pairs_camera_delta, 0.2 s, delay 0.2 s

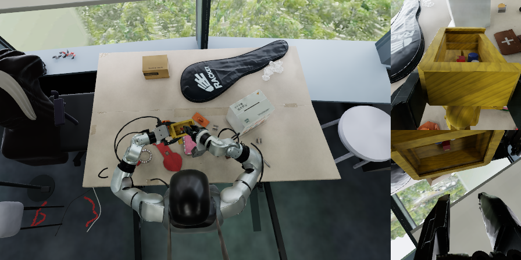R -26 -11 870, -60 -43 68, -78 13 -61, 29. L -80 4 931, 86 -25 45, 32 94 -9, 62. Camera 1039, 0 -33 -94

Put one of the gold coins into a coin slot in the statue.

R: position x=+21 y=-17 z=-14 rotation rx=-16.6 ry=+1.0 rz=+10.2 grip=+1 | L: position x=+0 y=+0 z=+0 grip=-41
